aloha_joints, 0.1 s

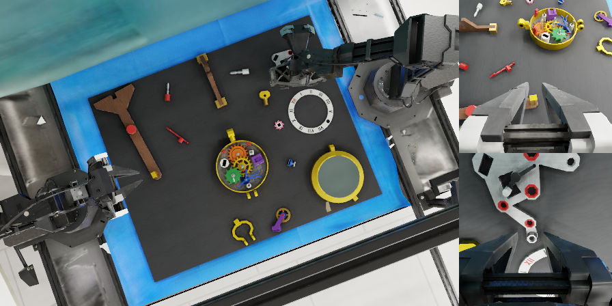R joints -26 0 49 0 40 79, 118 -233 28, 1 1 -100, -26 -97 -2, 28. L joints 1 -66 69 -3 32 3, 2 248 202, 0 -82 -58, -100 -1 1, 15. Camera -108 43 1361, 7 -2 -100, -35 -94 0
[0.026, -1.151, 1.204, -0.045, 0.559, 0.044, 0.27, -0.460, 0.008, 0.852, 0.004, 0.690, 1.375, 0.49]

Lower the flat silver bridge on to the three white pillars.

[0.026, -1.151, 1.204, -0.045, 0.559, 0.044, 0.29, -0.457, 0.022, 0.852, 0.003, 0.687, 1.376, 0.51]
